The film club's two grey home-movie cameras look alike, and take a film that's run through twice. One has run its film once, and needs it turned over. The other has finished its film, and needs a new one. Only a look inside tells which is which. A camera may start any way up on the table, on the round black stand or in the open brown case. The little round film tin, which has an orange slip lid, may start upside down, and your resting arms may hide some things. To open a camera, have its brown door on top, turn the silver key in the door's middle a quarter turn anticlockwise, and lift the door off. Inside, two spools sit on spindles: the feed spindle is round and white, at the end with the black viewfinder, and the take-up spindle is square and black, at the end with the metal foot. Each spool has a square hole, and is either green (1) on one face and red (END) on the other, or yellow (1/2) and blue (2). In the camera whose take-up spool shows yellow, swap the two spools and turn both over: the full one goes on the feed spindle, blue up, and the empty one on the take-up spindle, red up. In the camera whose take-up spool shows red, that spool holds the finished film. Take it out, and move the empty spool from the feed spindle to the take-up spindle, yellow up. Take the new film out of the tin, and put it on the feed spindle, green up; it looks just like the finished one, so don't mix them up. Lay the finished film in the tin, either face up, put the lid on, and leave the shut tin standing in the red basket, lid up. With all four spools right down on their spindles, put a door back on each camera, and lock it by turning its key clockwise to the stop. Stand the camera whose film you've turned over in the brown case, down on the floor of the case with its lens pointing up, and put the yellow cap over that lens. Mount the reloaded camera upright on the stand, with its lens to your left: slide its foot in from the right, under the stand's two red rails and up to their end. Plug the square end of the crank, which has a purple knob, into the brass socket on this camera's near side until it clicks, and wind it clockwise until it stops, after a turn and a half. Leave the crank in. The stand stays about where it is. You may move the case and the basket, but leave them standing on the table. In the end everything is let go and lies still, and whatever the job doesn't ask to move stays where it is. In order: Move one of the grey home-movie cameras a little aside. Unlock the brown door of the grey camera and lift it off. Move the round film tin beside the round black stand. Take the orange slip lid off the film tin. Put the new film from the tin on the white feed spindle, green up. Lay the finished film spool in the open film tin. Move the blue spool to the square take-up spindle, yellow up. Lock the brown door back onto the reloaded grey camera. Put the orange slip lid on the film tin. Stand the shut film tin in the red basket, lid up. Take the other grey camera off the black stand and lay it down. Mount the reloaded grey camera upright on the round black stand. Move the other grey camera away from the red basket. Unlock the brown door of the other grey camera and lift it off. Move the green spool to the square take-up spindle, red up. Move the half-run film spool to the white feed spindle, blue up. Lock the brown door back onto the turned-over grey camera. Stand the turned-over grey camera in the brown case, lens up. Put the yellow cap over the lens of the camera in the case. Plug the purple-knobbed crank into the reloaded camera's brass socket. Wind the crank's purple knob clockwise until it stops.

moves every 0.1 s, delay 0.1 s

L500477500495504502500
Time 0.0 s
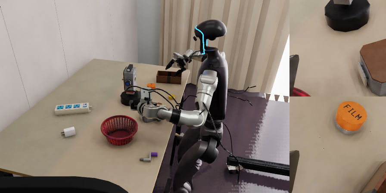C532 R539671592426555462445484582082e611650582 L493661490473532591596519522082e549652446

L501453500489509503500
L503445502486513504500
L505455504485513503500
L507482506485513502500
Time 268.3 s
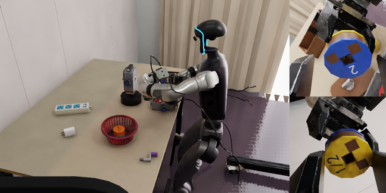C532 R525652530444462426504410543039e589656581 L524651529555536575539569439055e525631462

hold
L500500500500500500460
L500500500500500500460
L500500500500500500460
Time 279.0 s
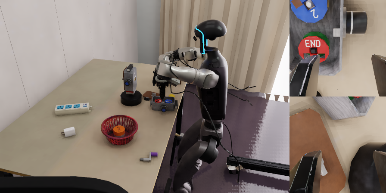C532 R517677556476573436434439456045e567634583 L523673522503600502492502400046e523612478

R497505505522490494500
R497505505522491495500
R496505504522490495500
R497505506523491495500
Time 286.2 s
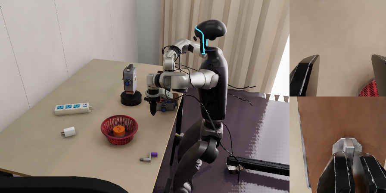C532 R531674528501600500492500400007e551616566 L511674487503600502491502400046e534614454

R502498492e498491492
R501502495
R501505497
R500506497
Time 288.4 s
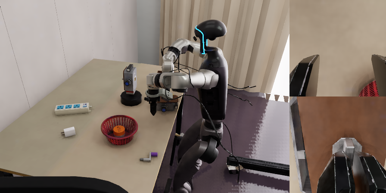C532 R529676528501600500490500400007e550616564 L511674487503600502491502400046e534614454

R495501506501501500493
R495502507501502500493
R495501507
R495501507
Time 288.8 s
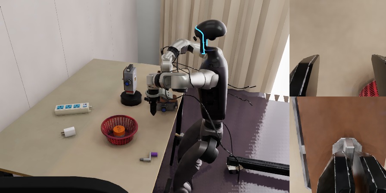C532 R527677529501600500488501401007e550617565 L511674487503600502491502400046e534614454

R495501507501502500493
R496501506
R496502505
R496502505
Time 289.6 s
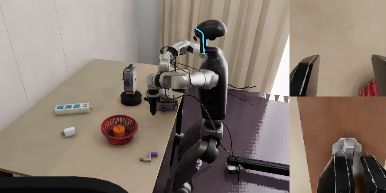C532 R525678532501600501486501401007e550618565 L511674487503600502491502400046e534614454

R501505499
R501505500
R501505500
R501507500
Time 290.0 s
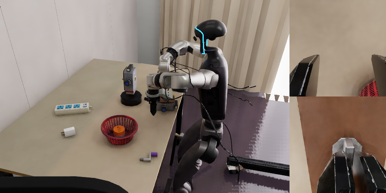C532 R525679531501600501487501401007e550618565 L511674487503600502491502400046e534614454

R501506500
R501504500
R500500500
R500500500
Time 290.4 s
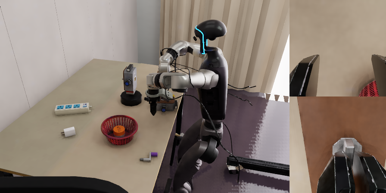C532 R525680531501600501487501401007e550619565 L511674487503600502491502400046e534614454

hold
hold
R500502500
R500504500
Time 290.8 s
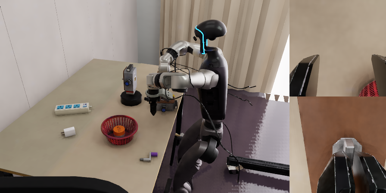C532 R525680531501600501487501401007e550619565 L511674487503600502491502400046e534614454

R500503500500516500494
R500503500500531500494
R501503501500543500493
R501503501500546499493
R502503501501547499494
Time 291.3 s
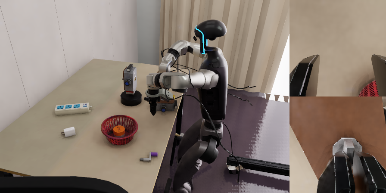C532 R525680531500600501449501414007e550619566 L511674487503600502491502400046e534614454

R502503502501547499494
R502503501500546499494
R502503502500546499494
R503503502500546499494
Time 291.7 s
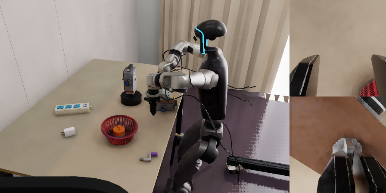C532 R525680531500600501415501447007e550619565 L511674487503600502491502400046e534614454

R503503501501546499494
R503503501501546499494
R503502502500546498494e495521489
R503502502500530498493e497517494
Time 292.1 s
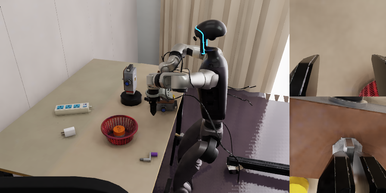C532 R525680531500600501400500500007e548622562 L511674487503600502491502400046e534614454

R503502502500514499493
R503502502501503499493
R503502502
R502502502
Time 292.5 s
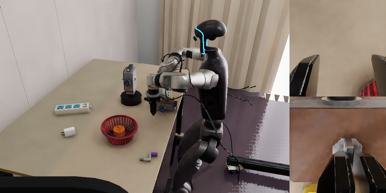C532 R525680531501600500402501518007e548626561 L511674487503600502491502400046e534614454

R502502502
R502502502
R502502502
R502502501501501499540 L500500500500500500536
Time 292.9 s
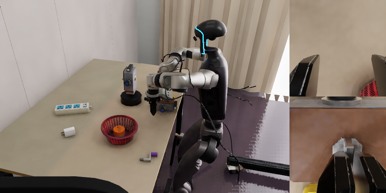C532 R525680531501600500402501518007e548626561 L511674487503600502491502400046e534614454

R502502501501501499540 L500500500500500500536
R500500499500499500540 L500500500500500500523
R498498498499498501525 L500500500500500500505
R498499498499499501512
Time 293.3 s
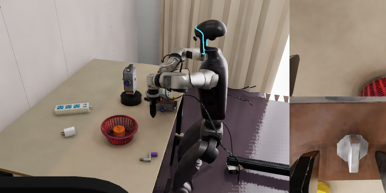C532 R526681532503600502402502520052e548626561 L511674487503600502491502400081e534614454

R498498499
R498498500
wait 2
R499496500
R500493500
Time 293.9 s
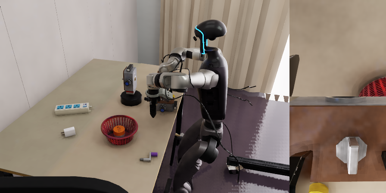C532 R526681531502600501402502519059e548625561 L511674487503600502491502400081e534614454

R501484506
R503476512
R505482525
R507493533
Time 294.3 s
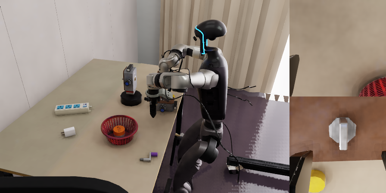C532 R525674536500600502402500520059e550621565 L511674487503600502491502400081e534614454

R508500538
R507503524500498498500
R505503525 L502501514500501501500
R505504531 L504502528499502502500
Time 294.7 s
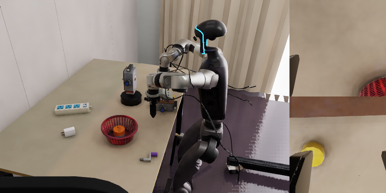C532 R527673547501600501402501519059e556618574 L511674487503600501491502400081e533614455

R505503541 L506502539499503503500
R505504527 L503499529
R504504527 L503499529
R505504532 L503499533500500502500
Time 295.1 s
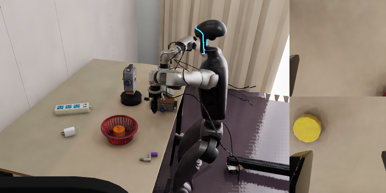C532 R528673558501600500402501519059e563617580 L513675498501600500489500401081e528614461

R505503541 L505500541
R504503528 L503499529
R503503528 L502499529500500502500
R504503533 L502498533
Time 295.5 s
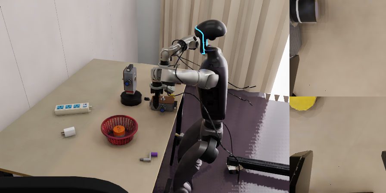C532 R529673569501600500402501519059e569617585 L515676509501600499487499401081e524614470

R505503541 L503499540e490507531
R504503530 L500498529e494507522
R503502516 L500497525
R502502505 L500497522501500502500
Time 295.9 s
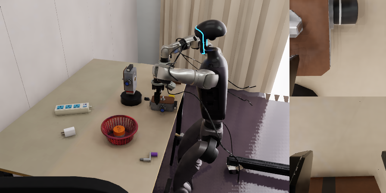C532 R530674580501600500402501519059e573617587 L517677520500600498485498401081e522616479

R503503502 L501498522
R502503502 L499497519
R502503502e499495498 L498496516
R502502502e499494498 L499496513
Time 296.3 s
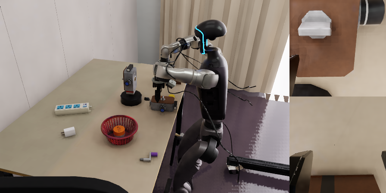C532 R530674580501600501402501519059e573617587 L518678526500600498484498401081e521617484

R502502500 L499496511
R502502499 L499496511
L499496511
L499496511
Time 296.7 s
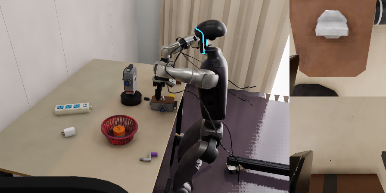C532 R531674581502600501402502519059e573616586 L519678530500600498485498401081e521618487

L498496508
L498496505
L497496503
L498496503
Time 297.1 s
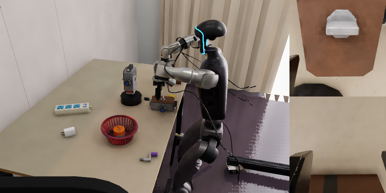C532 R531674581502600501402502519059e573616586 L519678531500600498485498401081e521618488

L498496503
L498496503
L499497502
L499498501
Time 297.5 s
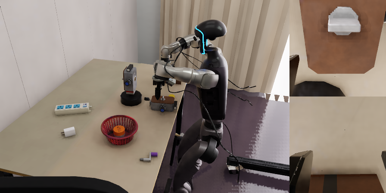C532 R531674581502600501402502519059e573616586 L518677532499600499485499401081e521618488

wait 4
L500507499
L501514498500500499500
L501519498
L501519498499501499500
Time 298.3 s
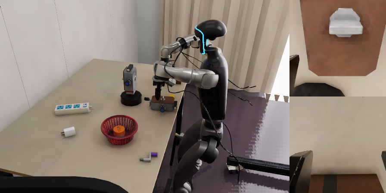C532 R531674581502600501402502519059e573616586 L519680531500600499485499401081e521619489

L499516499
L499515499
L499514499
L500514499
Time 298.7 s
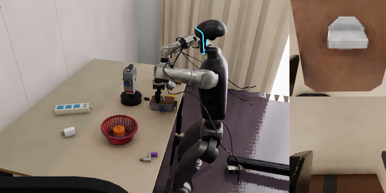C532 R531674581502600501402502519059e573616586 L519684532500600499484499401081e521621490

L499512499
L499512500
L500511500
L500512499
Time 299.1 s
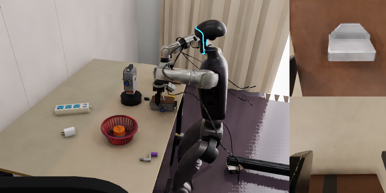C532 R531674581502600501402502519059e573616586 L519688532500600499484499401081e521624491

L500510499
L500507499
L500504499
L500503498
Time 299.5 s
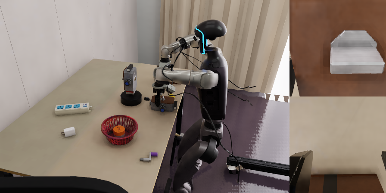C532 R531674581502600501402502519059e573616586 L519689532500600499484499401081e521625491

L500503498
L500503498
L500502499
hold
hold
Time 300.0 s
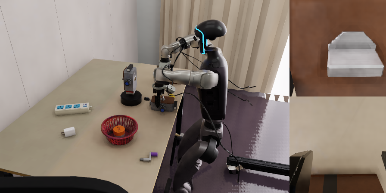C532 R531674581502600501402502519059e573616586 L519690532500600498484498401081e521625491

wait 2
R491499502500495506510 L500501500500500499460
R482498504500489513510 L500501500500500499460
R476497504499486517507 L500500500500500500460
R475497505499485519500 L501500500500500500460
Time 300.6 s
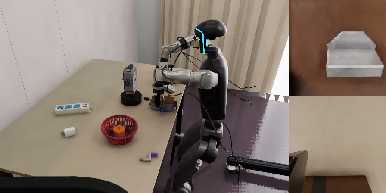C532 R526674581491600499401491510069e575616587 L518690532500600498484498401074e521625491

R475495501499485519500 L501489500500499500460
R476494500499485519500 L500478500
R477493496498485519500 L499466501501498499490
R478492494497485520500 L498459504503496499490
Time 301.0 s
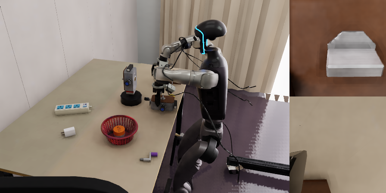C532 R518672581470595493405469494070e577617588 L518685531500600498486498401074e521622490

R480491492497486519500 L495456504505491498490
R482490491497486519500 L492455504507486497490
R488492494498491513500 L493466504506487498490
R489491493497491514500 L494470505506485498490
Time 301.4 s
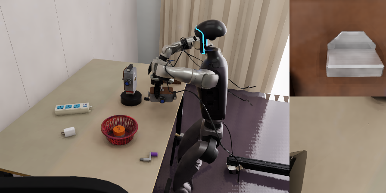C532 R512670579453587485414451482070e578619589 L516674531502600502497502400074e521617487

R488489491497490516500 L495471505507483497490
R489488489496488519500 L493470504508479497490
R491486487495487519500 L495473504508478497490
R494485486495487519500 L496477505507477498490
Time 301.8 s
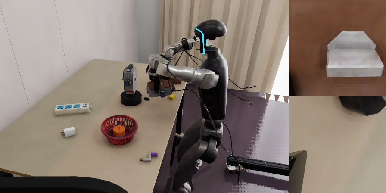C532 R508666575438574473431433474070e580620589 L513666532504599509523508403074e522613483

R496484485494487520500 L496479505507477498490
R499485485494487520500 L495482505507477498490
R502485485494487520500 L495483504506477498490
R507485484494487519500 L495486504505476499490
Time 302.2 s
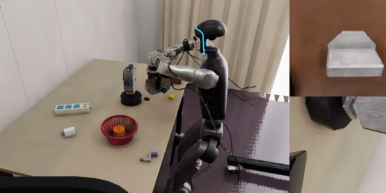C532 R507662571429558460450419471070e582621590 L512662532504599514546511412074e523611482

R510486484494487519500 L495488504504476499490
R516489482493486518500 L495492504504476499490
R520491481493485518500 L495494504503477499490
R528496480492485517500e515511502 L495498504502477499490
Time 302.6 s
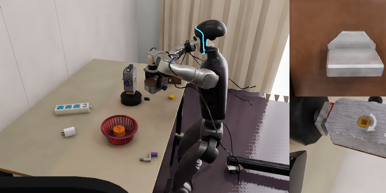C532 R511657565426535443477407472070e585623591 L511661532501598517572511431074e523610483

R531499480492485515500e515511502 L495500504501479499490
R523497484494489512500 L496498504501484500490
R518498486496492509500 L496499503501488500490
R517504489497494505500 L497500503501491500490
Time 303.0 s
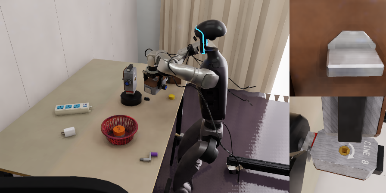C532 R520657559431520430494403478070e589626591 L510663532500599515584509447074e523611485

R517506490497495503500 L497500503501492500490
R514505491497496502500 L497499503501494500490
R512505493497497501500 L497498504502495501490
R510505494498498501500 L497498504502496501490
